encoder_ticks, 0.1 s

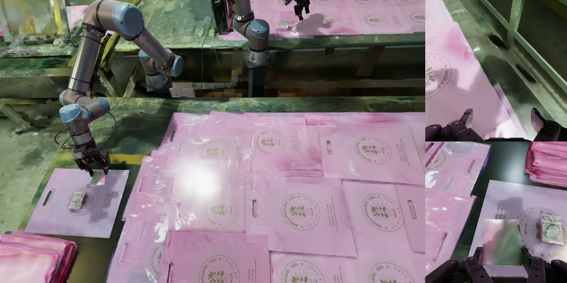R joints 50 -63 99 -147 -77 -210, 661 -626 110, 42 -5 -91, -12 -99 0, 61. L joints 199 -99 136 -137 -114 -113, -149 685 117, 33 27 -90, 65 -76 1, 87. Camera 1285 -136 1051, -57 3 -82, 21 97 -10
2618,1330,3170,374,1175,-341,61,4310,927,3601,484,752,761,87

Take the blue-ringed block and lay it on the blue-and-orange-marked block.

2573,1426,3048,387,1152,-281,21,4515,892,3638,478,754,762,88
